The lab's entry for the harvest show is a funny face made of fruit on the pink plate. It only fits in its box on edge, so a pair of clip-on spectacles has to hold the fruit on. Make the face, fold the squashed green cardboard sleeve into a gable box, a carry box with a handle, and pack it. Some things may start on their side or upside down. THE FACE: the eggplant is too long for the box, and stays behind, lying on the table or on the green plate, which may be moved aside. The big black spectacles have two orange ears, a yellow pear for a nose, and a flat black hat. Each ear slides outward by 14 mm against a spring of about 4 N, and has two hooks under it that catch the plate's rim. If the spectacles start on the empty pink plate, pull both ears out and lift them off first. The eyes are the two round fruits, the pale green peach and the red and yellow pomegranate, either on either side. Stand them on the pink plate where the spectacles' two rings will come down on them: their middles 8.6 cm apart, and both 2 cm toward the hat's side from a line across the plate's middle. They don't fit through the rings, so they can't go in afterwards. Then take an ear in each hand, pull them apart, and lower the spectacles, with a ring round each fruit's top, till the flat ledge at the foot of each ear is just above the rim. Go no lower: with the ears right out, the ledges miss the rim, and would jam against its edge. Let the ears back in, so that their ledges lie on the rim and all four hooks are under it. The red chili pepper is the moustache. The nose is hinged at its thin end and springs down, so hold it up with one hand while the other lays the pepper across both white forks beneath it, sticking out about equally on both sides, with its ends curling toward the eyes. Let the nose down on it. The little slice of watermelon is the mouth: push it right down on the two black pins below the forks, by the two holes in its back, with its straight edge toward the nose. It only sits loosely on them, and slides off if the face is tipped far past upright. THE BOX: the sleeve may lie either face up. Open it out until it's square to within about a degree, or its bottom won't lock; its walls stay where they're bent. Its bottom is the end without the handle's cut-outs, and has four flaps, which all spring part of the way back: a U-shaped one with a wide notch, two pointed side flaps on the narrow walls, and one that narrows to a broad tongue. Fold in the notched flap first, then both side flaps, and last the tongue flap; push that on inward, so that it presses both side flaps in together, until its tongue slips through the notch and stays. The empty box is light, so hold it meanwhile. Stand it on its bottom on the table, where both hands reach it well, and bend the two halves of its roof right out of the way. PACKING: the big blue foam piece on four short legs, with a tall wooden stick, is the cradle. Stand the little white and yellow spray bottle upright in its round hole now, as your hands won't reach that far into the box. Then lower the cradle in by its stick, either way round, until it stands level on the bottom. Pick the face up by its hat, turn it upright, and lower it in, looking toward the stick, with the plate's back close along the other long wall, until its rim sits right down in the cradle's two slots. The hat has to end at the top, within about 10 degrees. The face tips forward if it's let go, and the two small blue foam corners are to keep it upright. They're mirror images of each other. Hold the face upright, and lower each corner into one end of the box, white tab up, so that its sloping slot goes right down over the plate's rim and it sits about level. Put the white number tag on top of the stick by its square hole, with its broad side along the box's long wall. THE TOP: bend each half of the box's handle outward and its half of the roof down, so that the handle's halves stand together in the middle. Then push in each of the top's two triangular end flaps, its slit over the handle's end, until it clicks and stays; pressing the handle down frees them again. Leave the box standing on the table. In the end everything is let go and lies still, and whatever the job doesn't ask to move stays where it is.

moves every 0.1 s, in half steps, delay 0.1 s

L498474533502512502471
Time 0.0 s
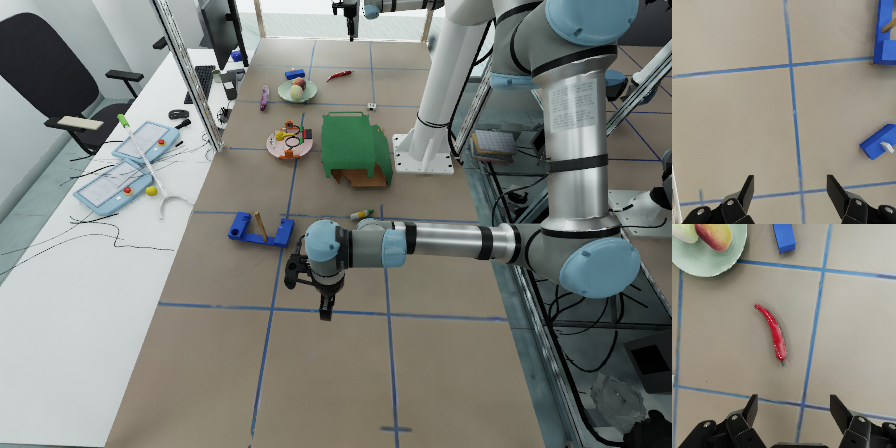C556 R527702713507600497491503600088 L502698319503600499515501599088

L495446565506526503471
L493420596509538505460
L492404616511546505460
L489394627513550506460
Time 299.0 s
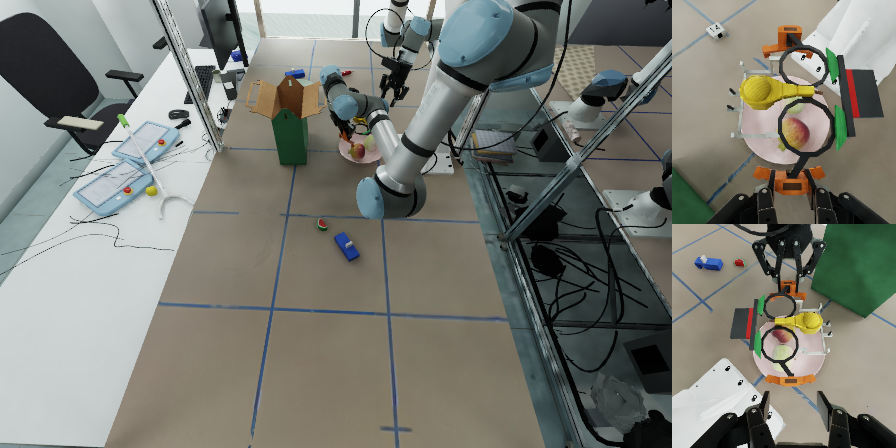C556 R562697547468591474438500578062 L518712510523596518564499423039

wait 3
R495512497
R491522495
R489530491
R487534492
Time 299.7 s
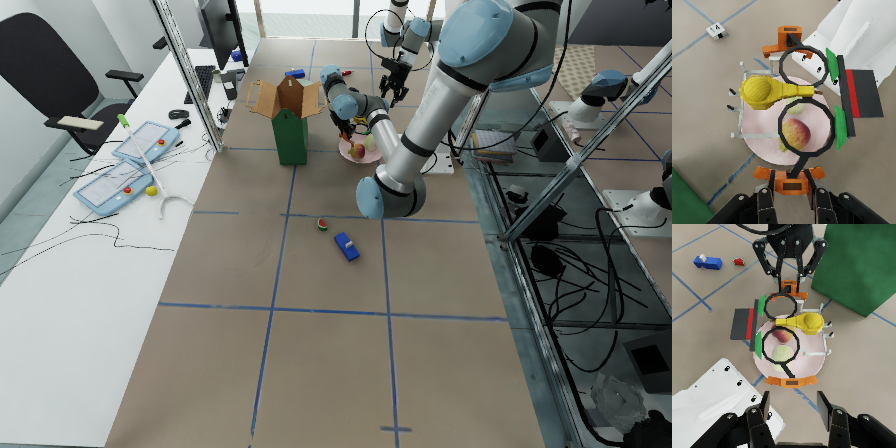C556 R561699546468591474438500578062 L518712510523596518564499423039

R487536494498498500500
R489534493
R489532493
R491530493
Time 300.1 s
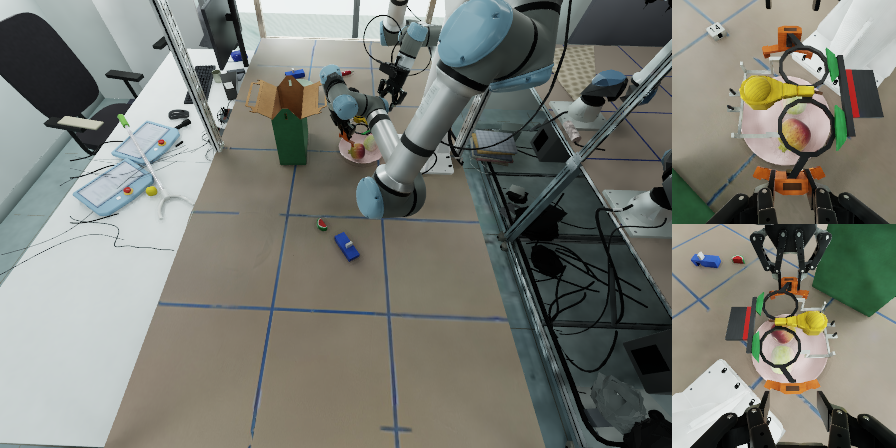C556 R560703545468591474437500578062 L518712510523596518564499423039

R491526495
R491524495
R492522497
R494520497
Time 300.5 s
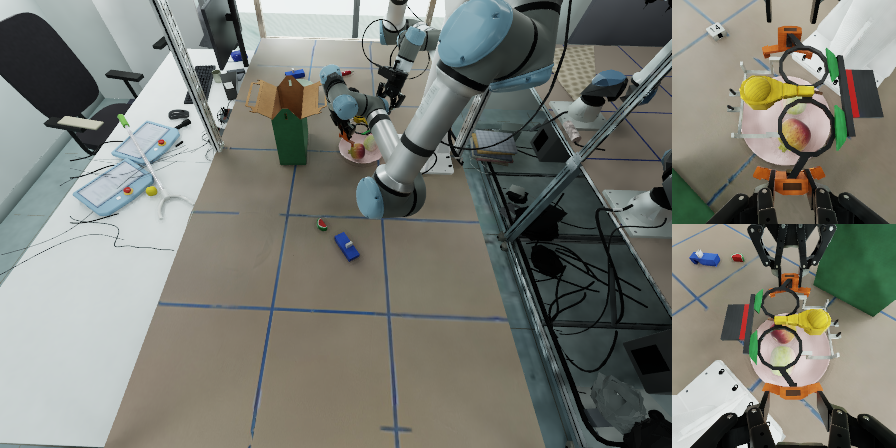C556 R559706545468591473437501578062 L518712510523596518564499423039

R494518497
R494516497
R495514497
R495512497
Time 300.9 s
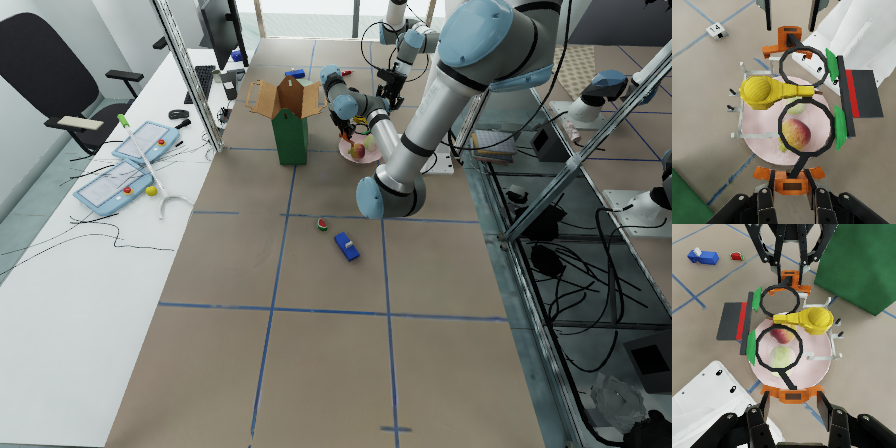C556 R558708544468591473437501578062 L518712510523596518564499423039

R495510497
R495510497
R495508497
R495508497
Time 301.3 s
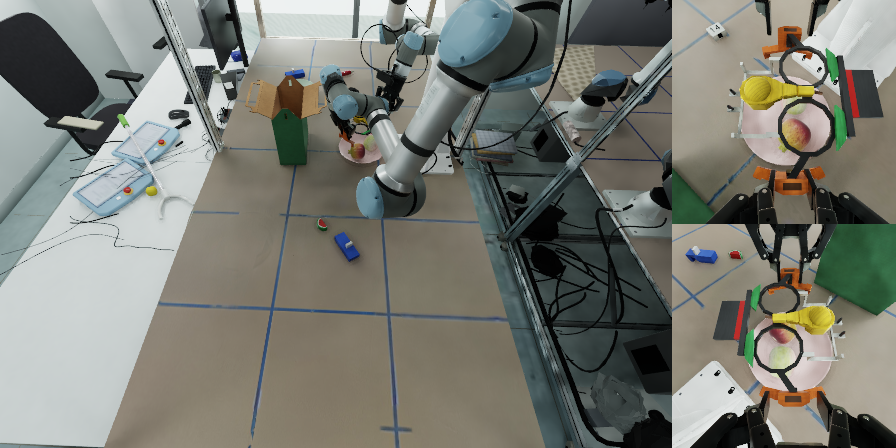C556 R558710544468591474437501578062 L518712510523596518564499423039

R495506497
R497506496
R497506496
R497506496
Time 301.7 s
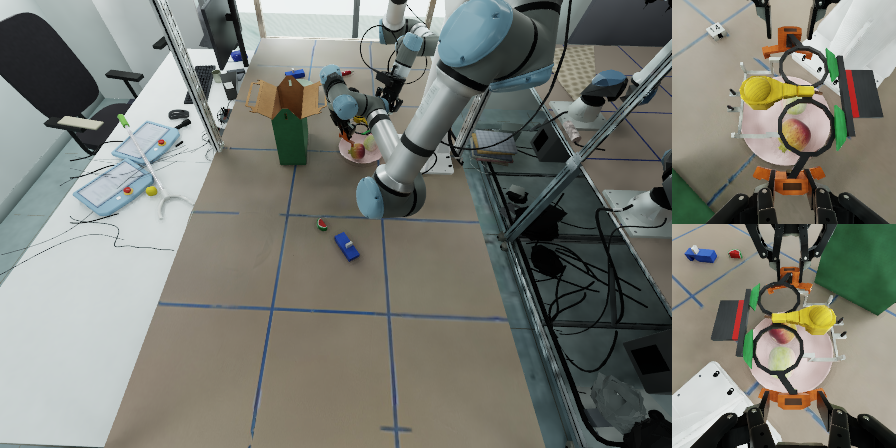C556 R557711544468591474437501578062 L518712510523596518564499423039

R497506496
R495506497
R495506497
R495506497
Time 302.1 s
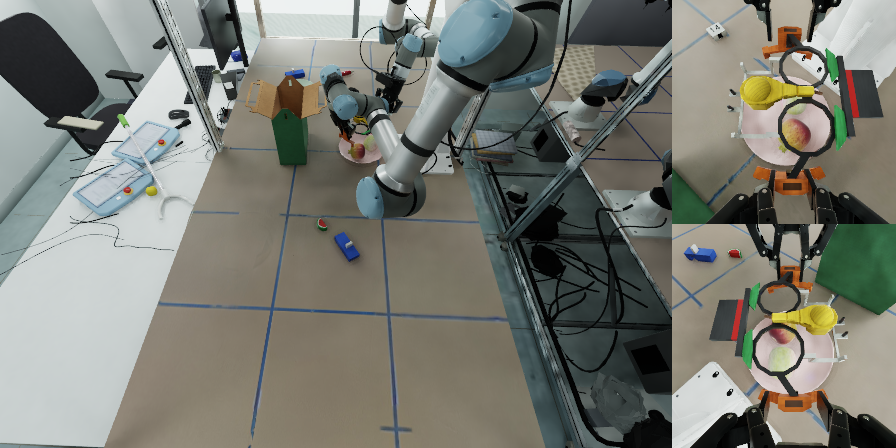C556 R557712543468591474437501578062 L518712510523596518564499423039

R498506498
R498504498498500500460
R500502498498500500460
R500500500498500500460
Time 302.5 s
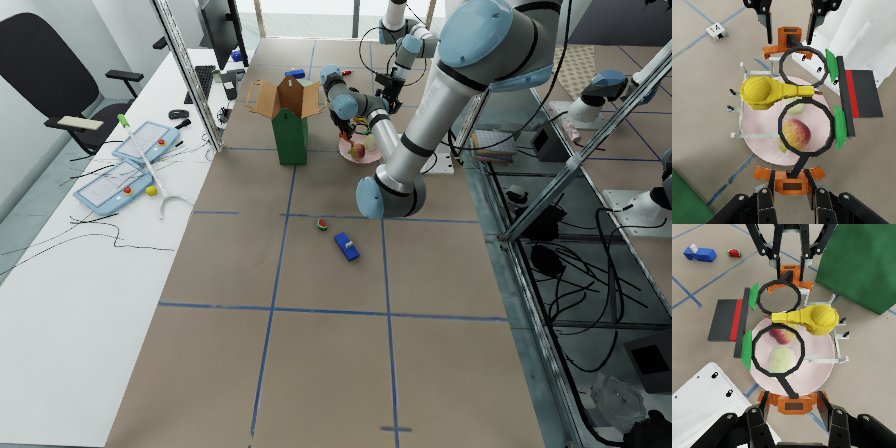C556 R557712543468591473437501578062 L518712510523596518564499423039

hold
R500500500500500500460
R500500500500500500462
R500500500500500500462
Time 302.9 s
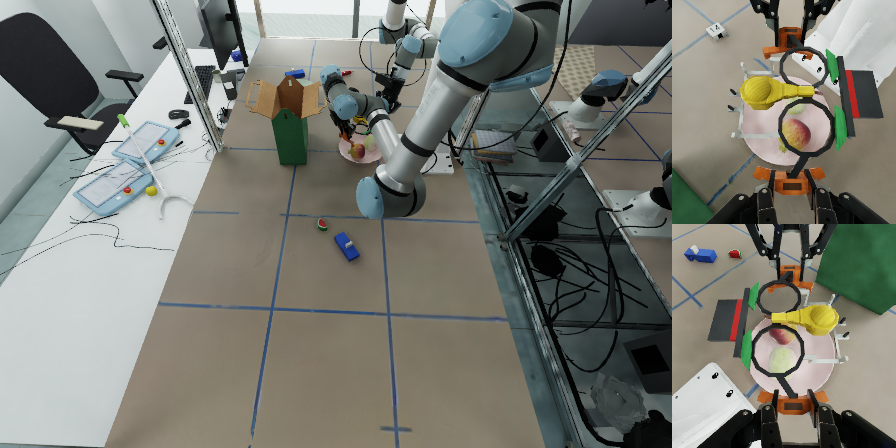C556 R557712543468591473437501578039 L518712510523596518564499423039

R500500500500500500462
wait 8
R503510504 L498512498
R505520505 L493522495
R507530507 L491532493
R511536509502500500490 L489542491502500498490
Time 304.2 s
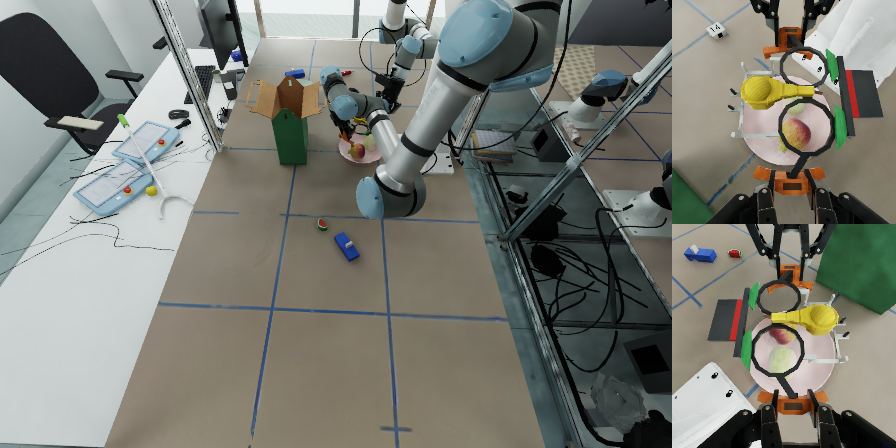C556 R557713543468591473437501578039 L518713510523596518564499423039

R514540510 L489546491
R514540510504500497490 L489548491
R514542510 L489546491
R511540509 L489544491
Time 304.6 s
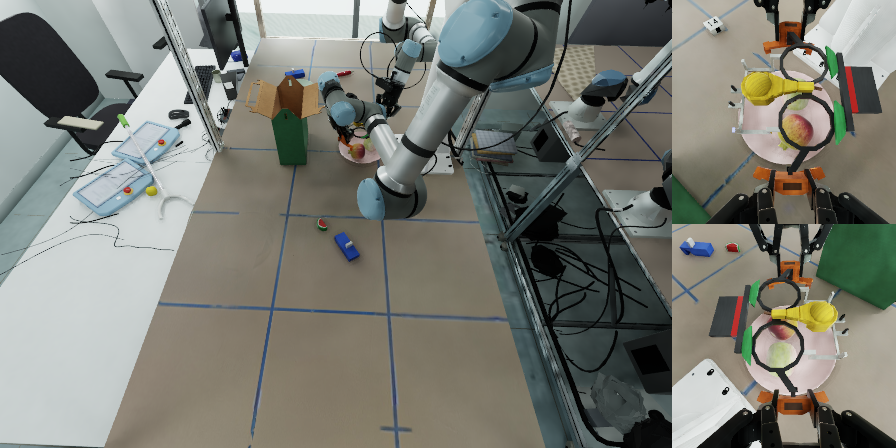C556 R558718544469591474437501578039 L517718509524595519564499423039

R511538509 L491542491
R511534507 L493538493502500500490
R509532505 L495536495
R506530503 L497534496
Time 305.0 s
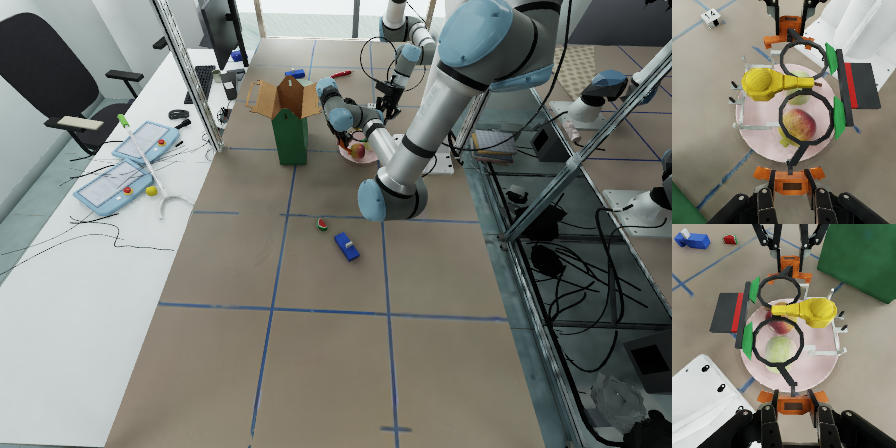C556 R559722545469592474437500578039 L515723508524595519564499423039

R504528501 L500530498
R504526501 L500528498
R504524501 L500526498
R504522501 L500524498
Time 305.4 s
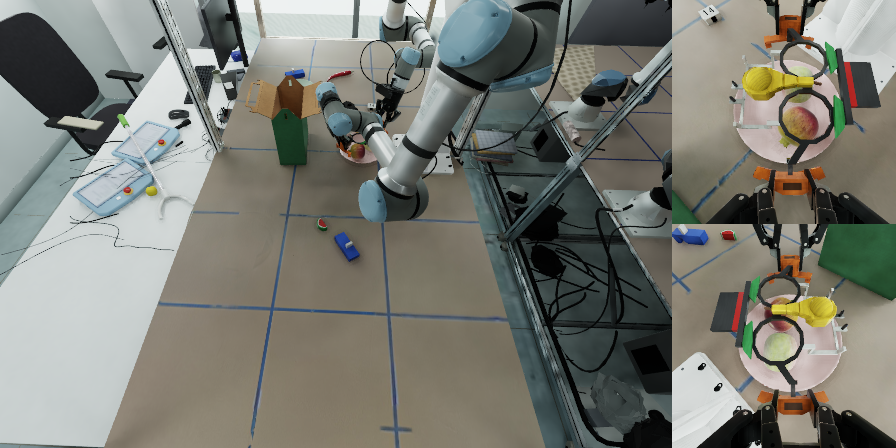C556 R559725545469592474437500578039 L515726508524595520564500423039

R504520501 L500522498
R504518501 L500520498
R504516501 L500520498
R504516501 L500518498
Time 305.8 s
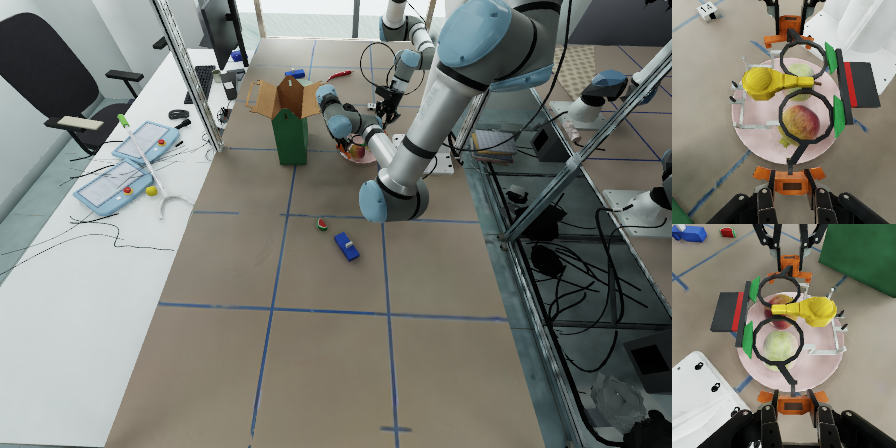C556 R559727545469592474437501578039 L515728508524595520564500423039

R502514502 L498516498
R502514500 L498516498
R502512500 L498514498
R502512502 L498514498
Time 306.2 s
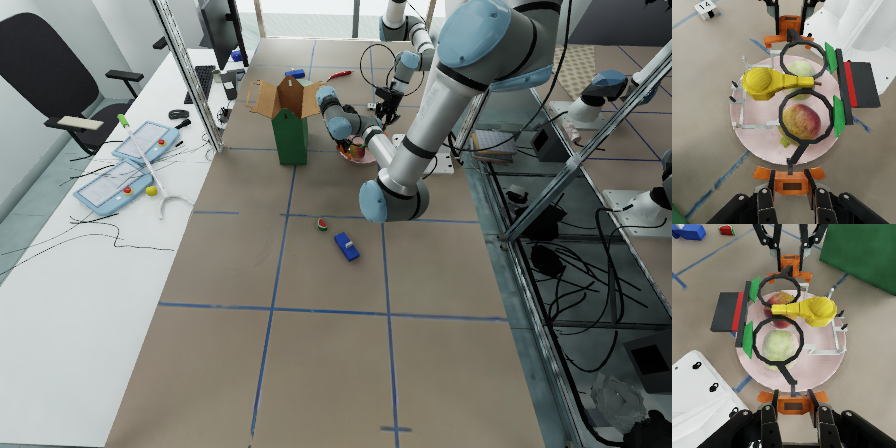C556 R559729545469592474437501578039 L515730508524595520564500423039

R502512502 L498514498
R502510502 L498512498
R502510502 L498512498
R502510502 L500512498
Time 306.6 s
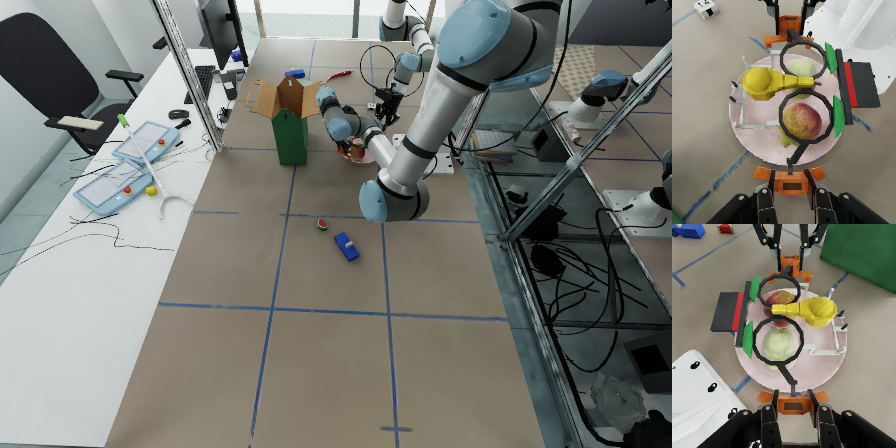C556 R559730545469592474437501578039 L515731508524595520564500423039

R502510502 L500512498
R502510502 L500512498
R502510500 L498512498
R502510500 L498514498
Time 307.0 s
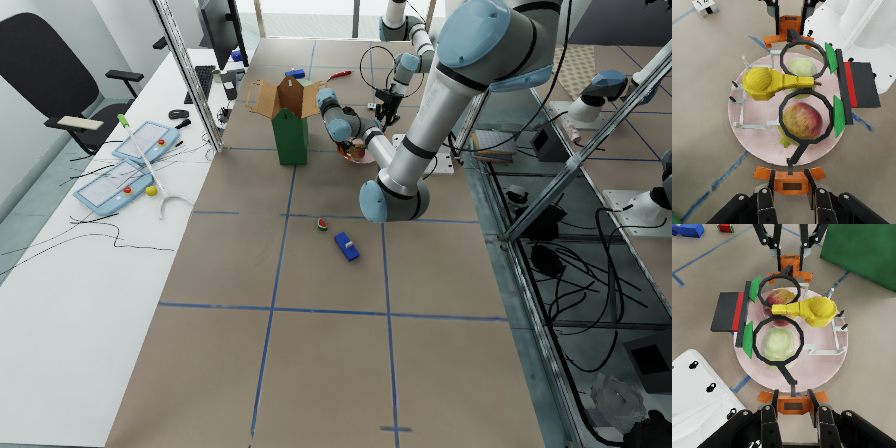C556 R559731545469592474437501578039 L515732508524595520564500423039

R502508502 L498512498
R502506502 L498510498
R502504502 L500506498
R502504500 L500506498
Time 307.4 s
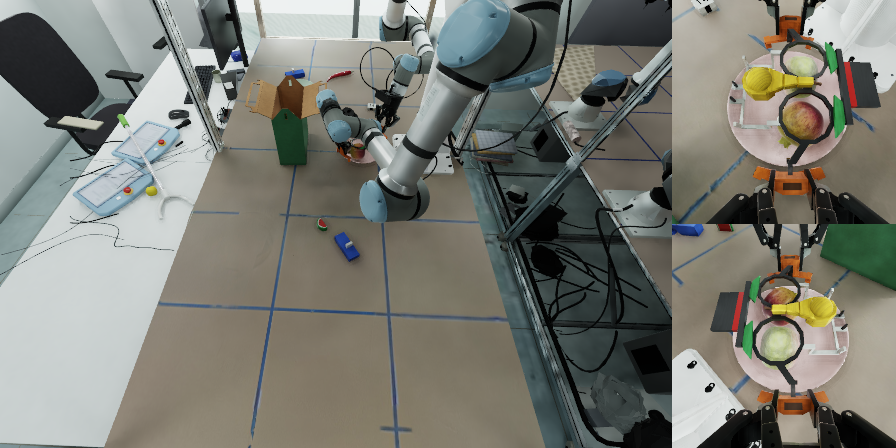C556 R559732545469592474437500578039 L515733508524595520564500423039

L500504498
L500504498
L500504498
L498504498
hold
R502506502 L498510498
R500510502 L498514498
R500514502 L498520498
R498518502 L498522498500498498490
R498514502 L498518498
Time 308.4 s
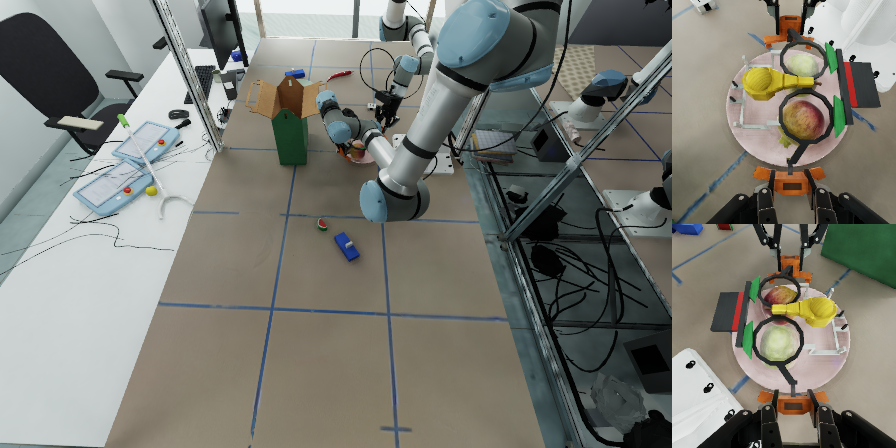C556 R559733545469592474437501578039 L515734508524595520564500423039

R500514502 L498518498
R500514502 L500516500
R500514502 L500516500
R502514502 L500516500
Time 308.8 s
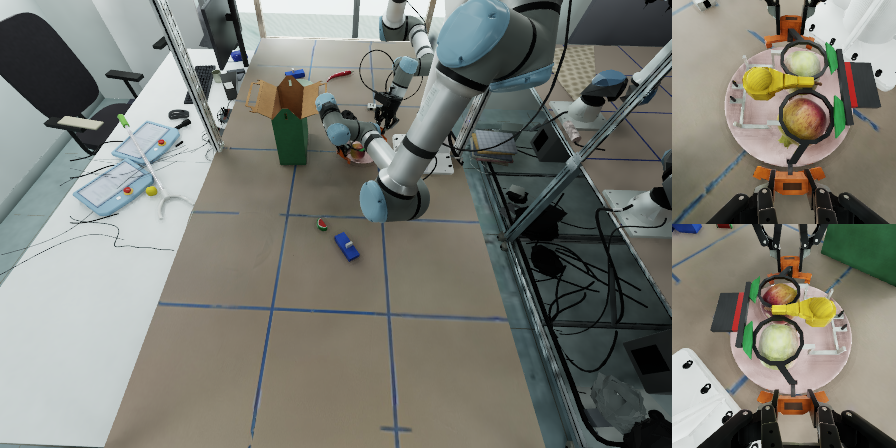C556 R559735545469592474437501578039 L515736508525595520565499424039

R502512502 L500512500
R502508502 L500510500
R500506500 L502506502
R498504498 L505504503
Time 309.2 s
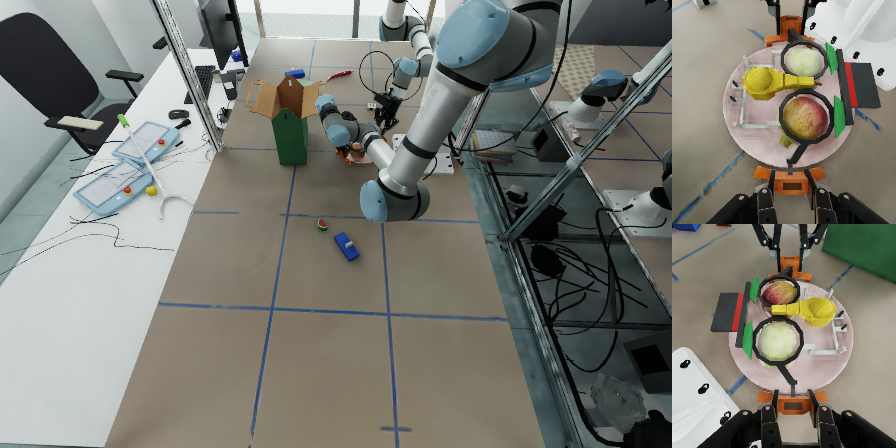C556 R559736545469592474437501578039 L515737508525595520565499424039

R495502497 L505504505
R495502495 L507502505
R495502495 L507502507
R495500495 L507502507
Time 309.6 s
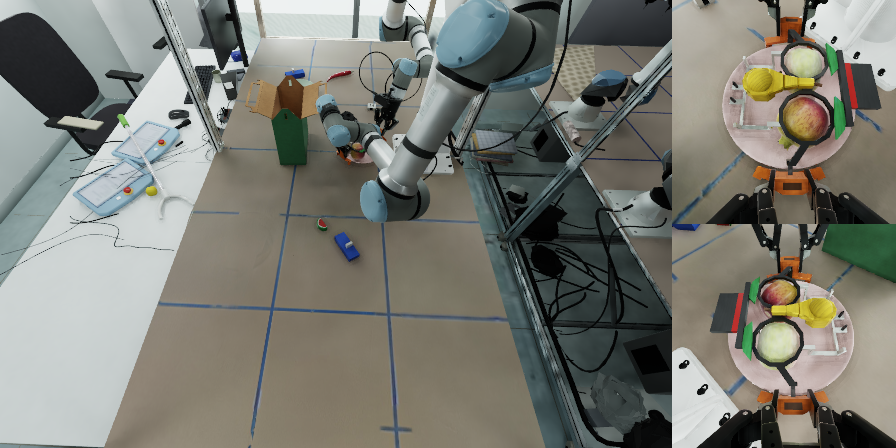C556 R559736545469592474437501578039 L516737508525595520565499424039

R495500495 L509502507
R495500495 L509500507
R495500495 L509500507
R495500497 L507500505
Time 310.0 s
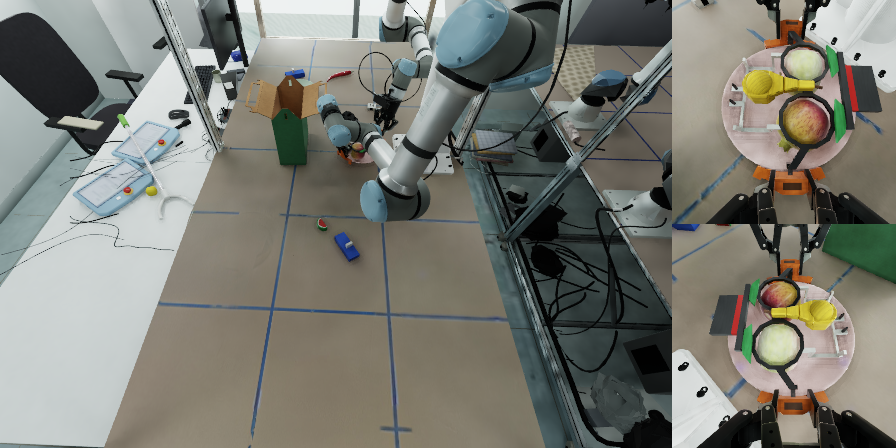C556 R558736544469592474437501578039 L516737509525595520565499424039

R495500497 L507500505
R495500497 L507500505
R495500497 L507500507
R495500497 L507500507
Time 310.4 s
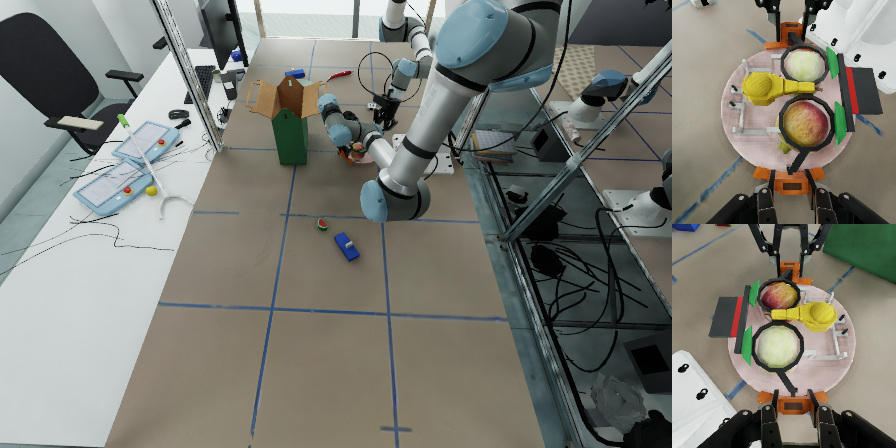C556 R558736544469592474437501578039 L517737509525595520565499424039

R495500497 L507500507
R495500497 L507500507
R498500498 L507500505
L505500503
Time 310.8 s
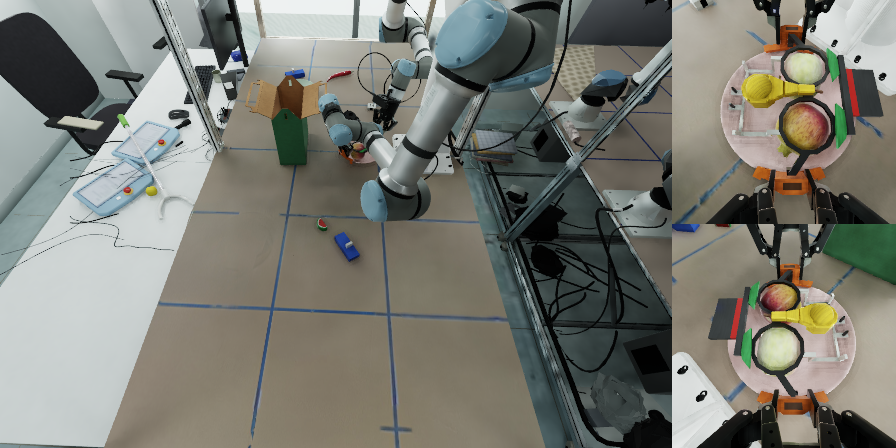C556 R557736543469592474437501578039 L518737510525595520565499424039

hold
hold
hold
hold
R498500500500498500523 L498500500500500500523
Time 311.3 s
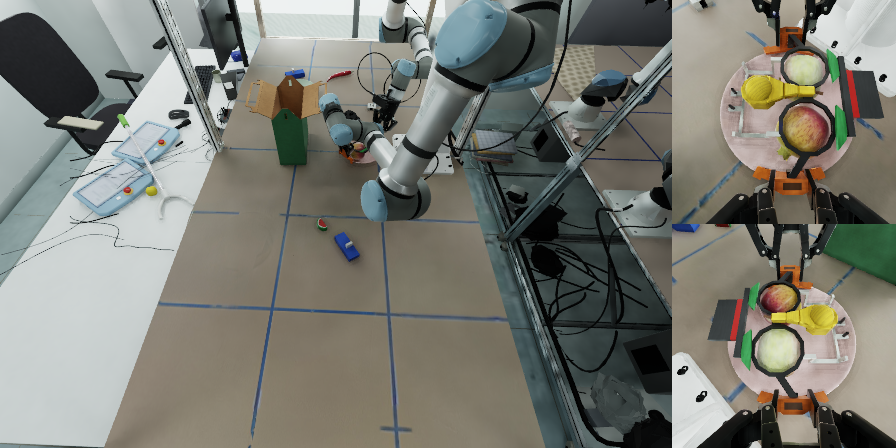C556 R557736543469592474437501578039 L518737510525595520565499424039

R500500500500498500523 L498500500500500500523
R500500500500498500523 L500500500500500500523
R500500500500500500523 L500500500500500500523
R500500500500500500523 L500500500500500500521
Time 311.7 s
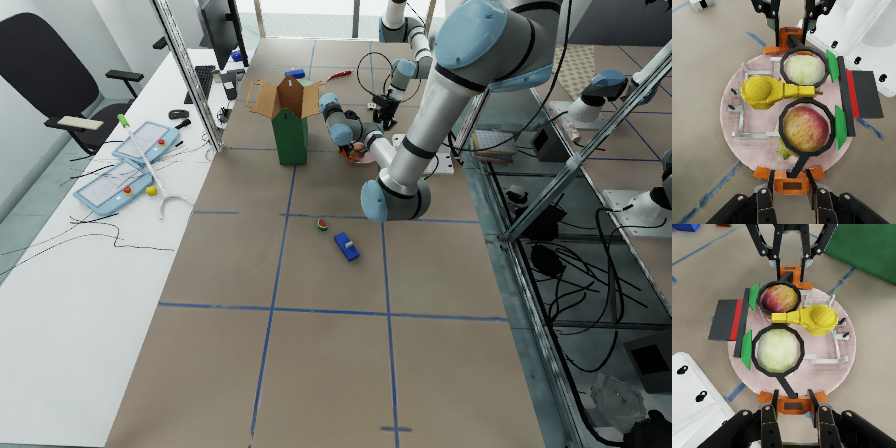C556 R557736543470592474437500577047 L518737510525595520565499424049

R500500500500500500507
hold
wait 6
R511466509 L506462499
R523432519 L512426498
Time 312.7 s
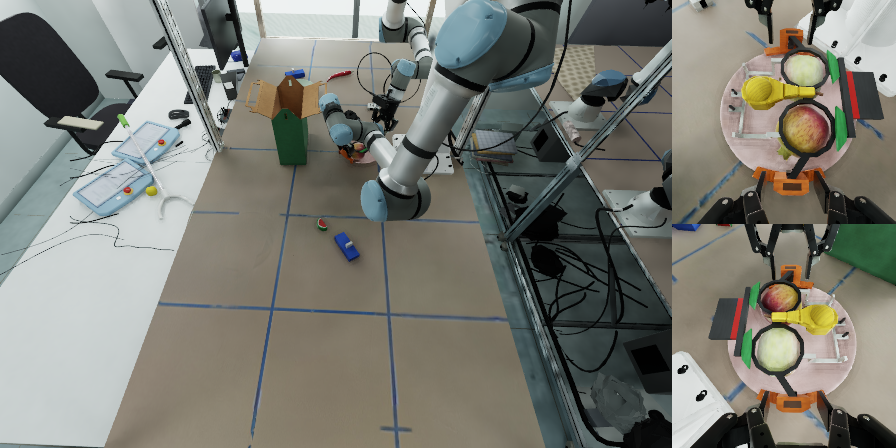C556 R557736543470592474436500577062 L518737510525595520565499424061

R534398528 L516390500
R543376532 L518366498
R534400528 L516392496
R525428519 L512424496
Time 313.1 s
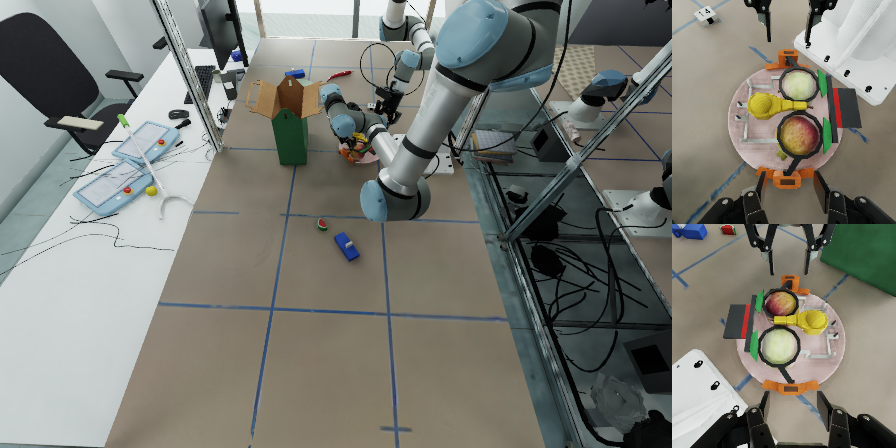C556 R560726546470592475436500577062 L520726511525595520565499424061

R514458512 L506456497
R507478505 L502478498
R505490503 L500488500
R502496502 L500494500
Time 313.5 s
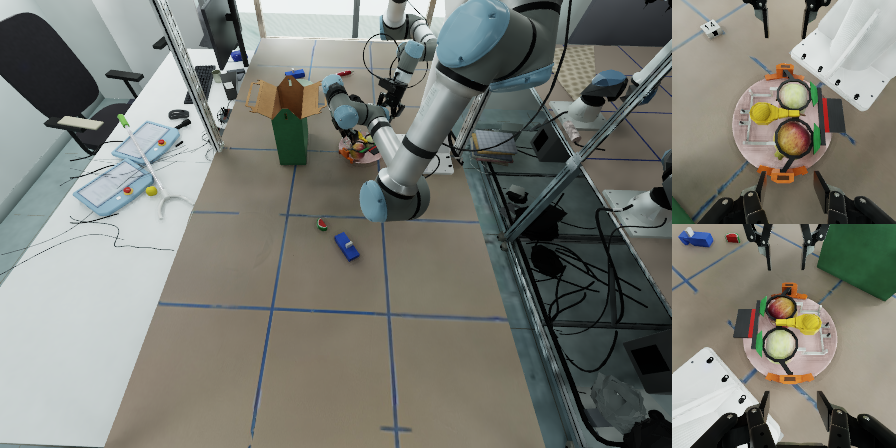C556 R562719548470592475436500577062 L521719510525595520565499424061

R502498500
hold
hold
L498504500
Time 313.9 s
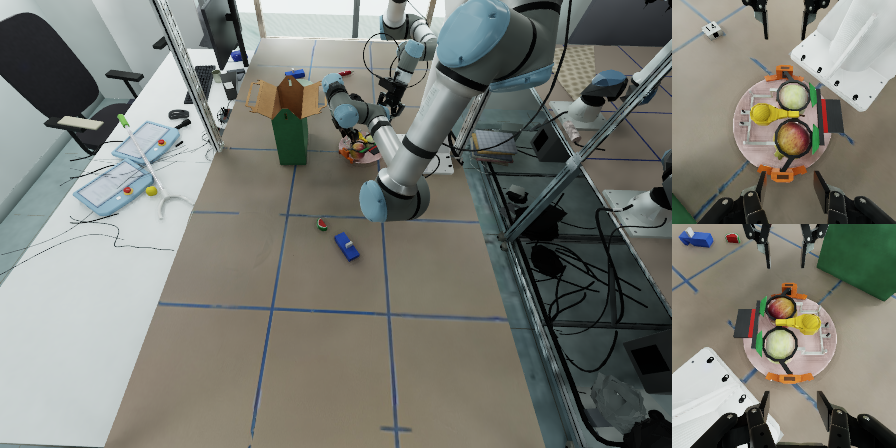C556 R562719548470592474436500577062 L521718510525595520565499424061

L498504500
L498504500
L498504500
L498504500
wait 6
R491502511
R471510542500504502500
R440518589498508502500
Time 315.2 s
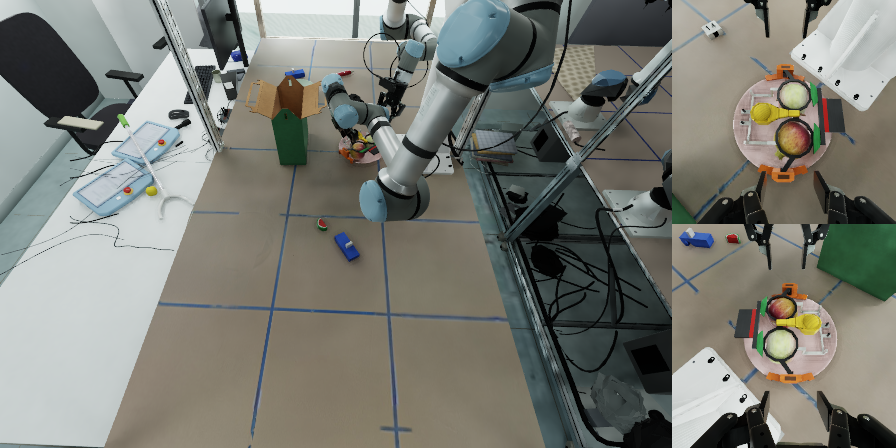C556 R562719548470592474436500577062 L521719510525595520565499424061

R405522644499512506500
R376520701497516508500
R360508747497520510500
R389502705497516508500
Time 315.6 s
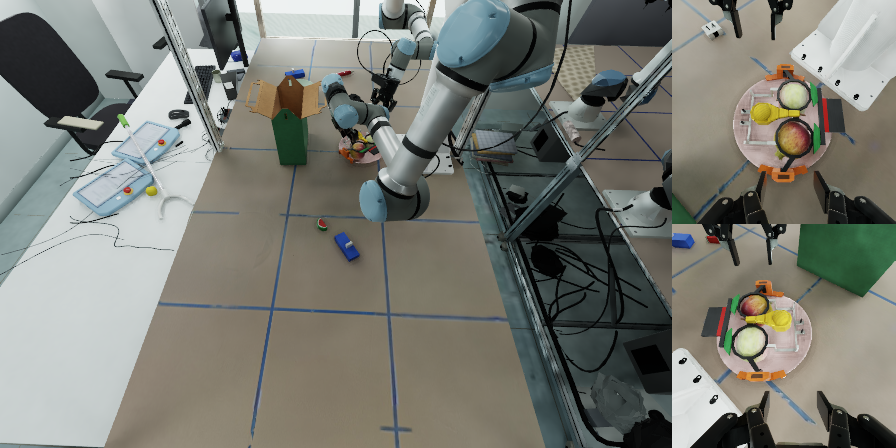C556 R552722563467591475440500580062 L521719510525595520565499424061

R392484727497516508500
R402466742495518509500
R426468694497514506500
R433454705497514508500
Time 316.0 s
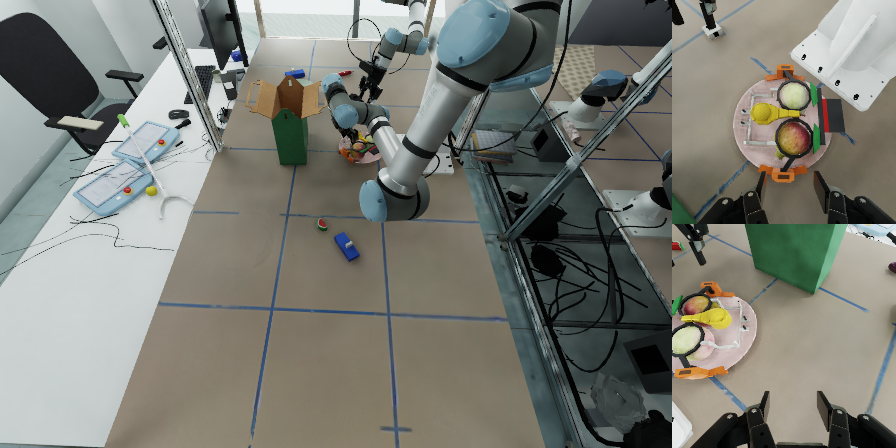C556 R539721590461589477446499584062 L521719510525595520565499424061

R447446699497514508500
R457442688497512508500
R469448656497510506500
R482462607497508505500
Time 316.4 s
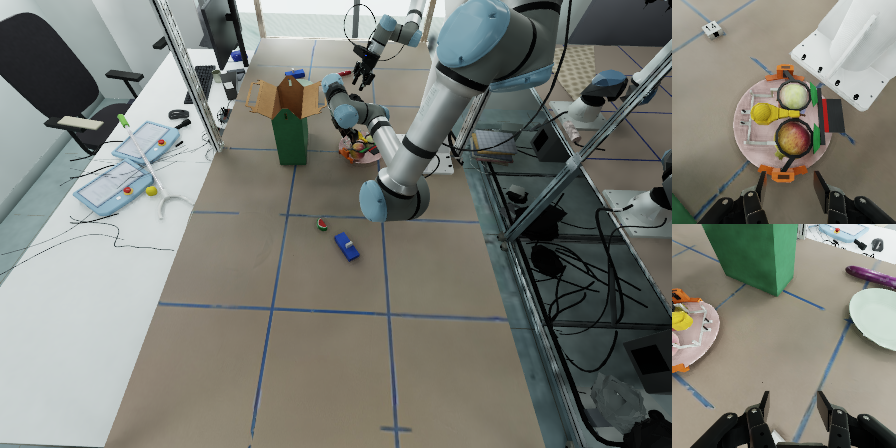C556 R531715614457588478451498587062 L521719510525595520565499424061

R491474564
R495486535
R498492516
R499496508
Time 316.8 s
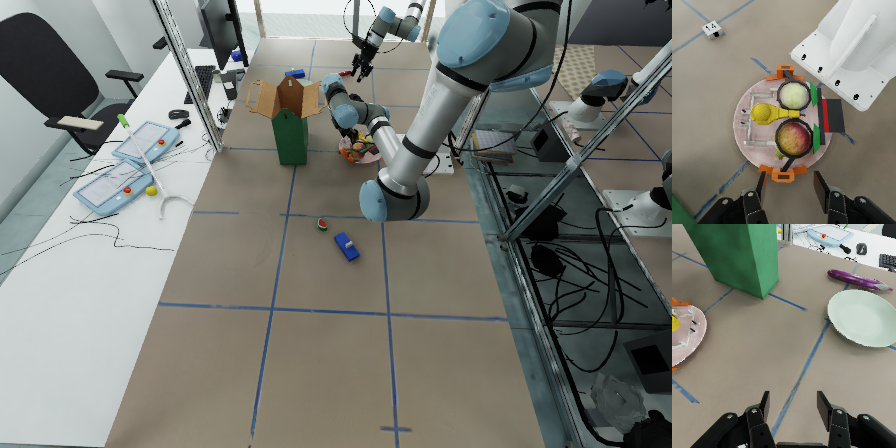C556 R530711624455587478453498588062 L521719510525595520565499424061

R499498504
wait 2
R497504508
R492516527
R484534557498504502500
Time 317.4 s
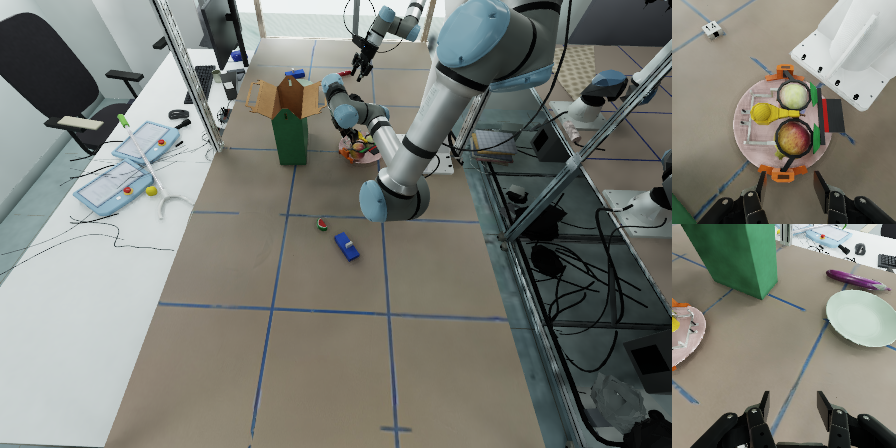C556 R530711625455587478454499589062 L521719510525595520565499424061

R475554596499506504500
R470568637497510506500
R468578678497514506500
R471580716495516509500
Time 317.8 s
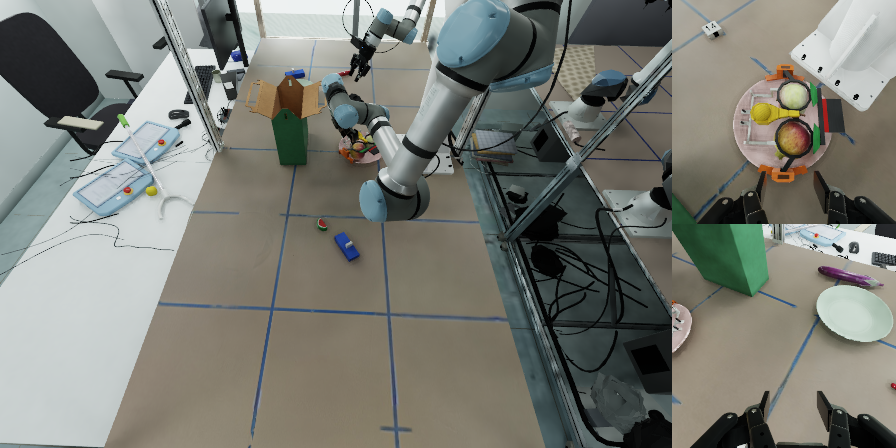C556 R527717634453586478456499590062 L521719510525595520565499424061

R479574747495516509500
R489554699497514506500
R501544712497514506500
R512532722497514508500
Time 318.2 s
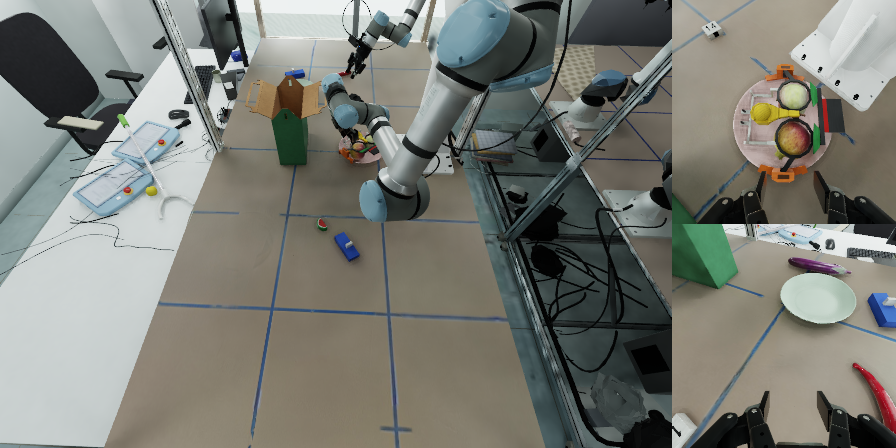C556 R524726660449584480461499592062 L521719510525595520565499424061

R524522737495514509500
R537512741495514509500
R545502726495512509500
R547496693497510506500
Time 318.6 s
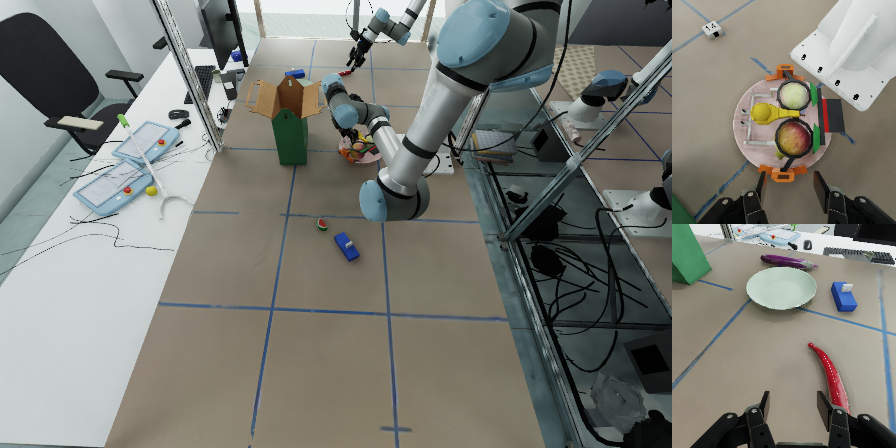C556 R526729686445582481467499594062 L521719510525595520565499424061

R540492646497508505500
R527494595498506502500
R518496556
R510498531
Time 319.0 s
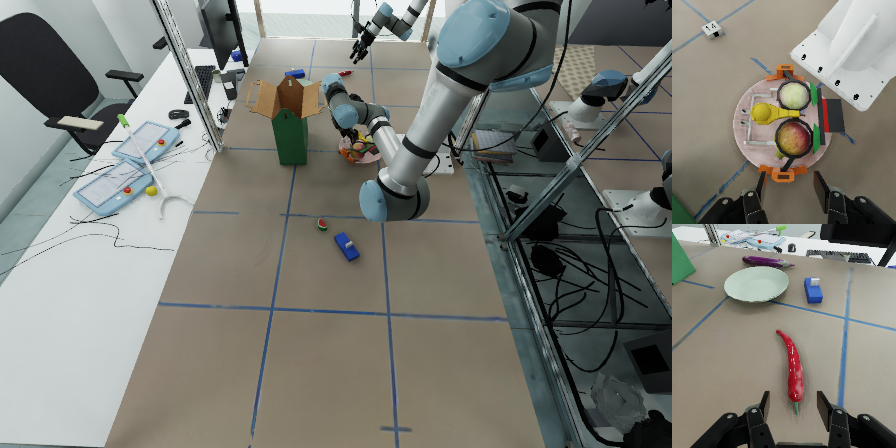C556 R530729706443580482470500595062 L521719510525595520565499424061

R506498517
R503498510
R503498506
R503500504
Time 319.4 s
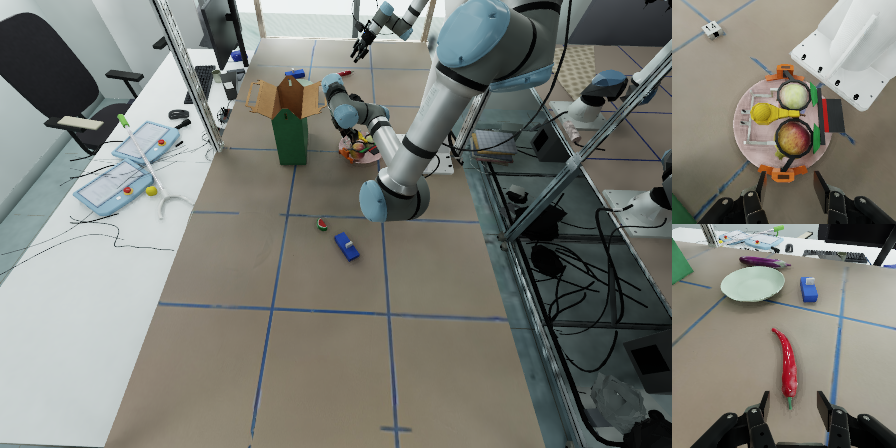C556 R531728708443580482471500596062 L521719510525595520565499424061

R503500504
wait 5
R500512502500500500491
R498524500500500500491
R497534496500502500491
R495542493
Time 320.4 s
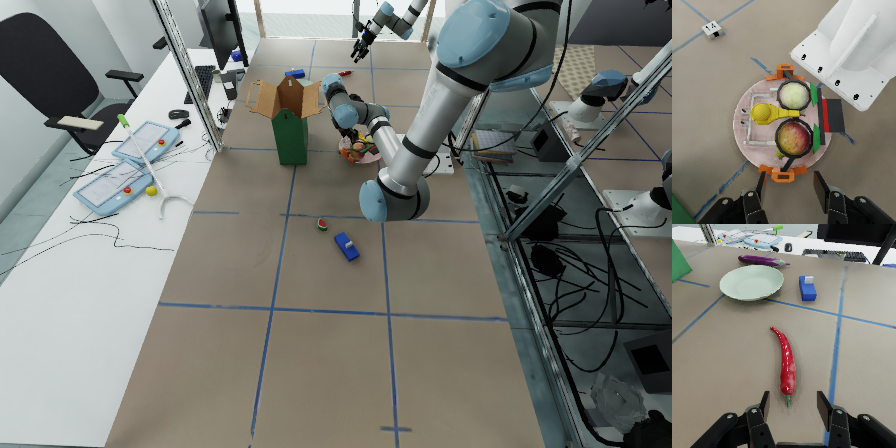C556 R531729708443580483471500596059 L521719510525595520565499424061

R493546491
R493548491
R495540493
R491540491
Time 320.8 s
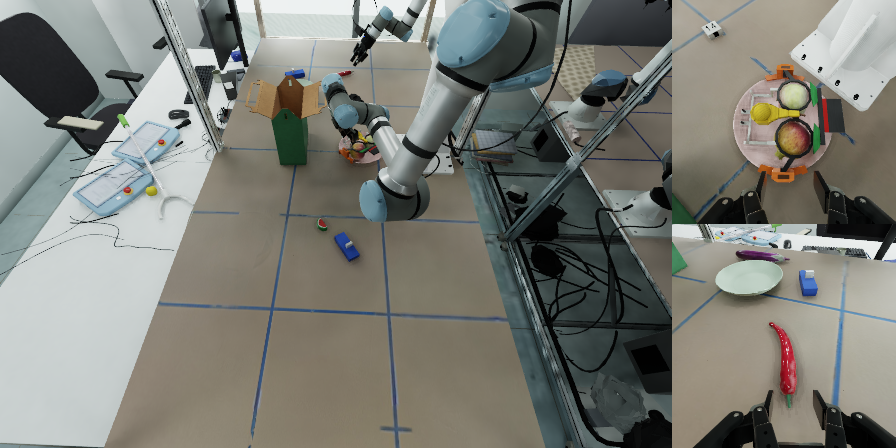C556 R531735708443580483472500596053 L521719510525595520565499424061

R489540491
R484542490
R482544488
R480546489
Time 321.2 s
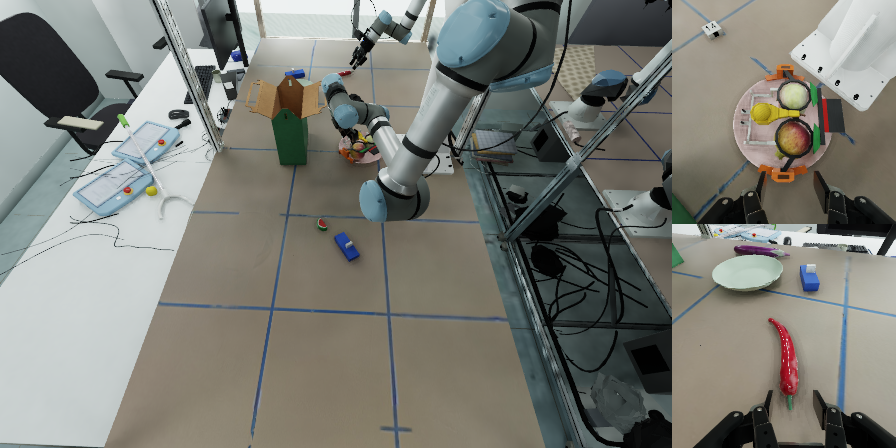C556 R530739708443580483472500596053 L521719510525595520565499424061

R480546489500502500500
R484538490
R486530490
R487524492
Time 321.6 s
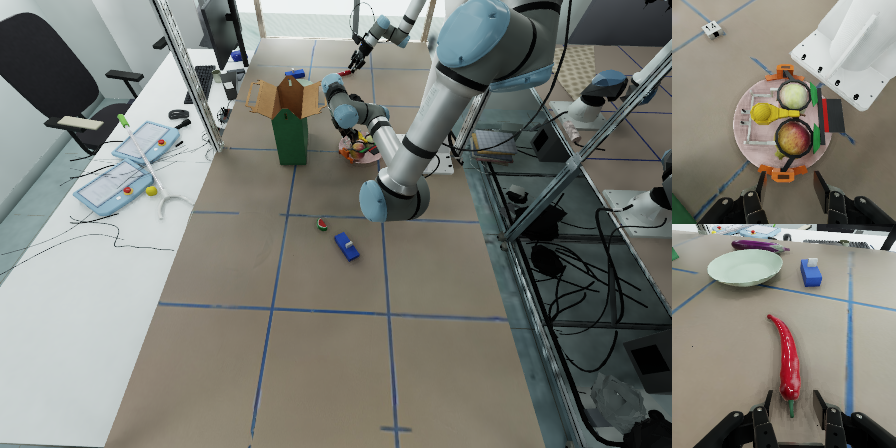C556 R528744707442580483472500596053 L521719510525595520565499424061

R489518493
R489516493
R491510495500500500460
R494508497500500500460
